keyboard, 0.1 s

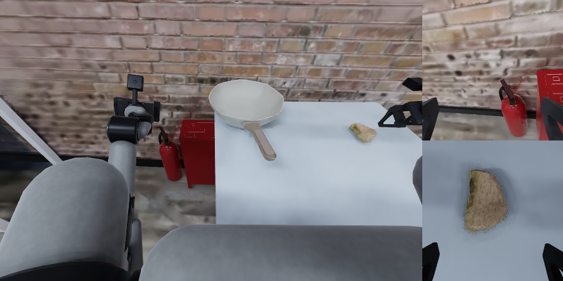R 610 368 443, -5 88 47, 99 0 10, 89. L -247 355 519, -19 35 92, 97 21 12, 89. Base. Camera 478, 0 72 70, 100 0 0

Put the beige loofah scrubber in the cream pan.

B 4 2 0.0
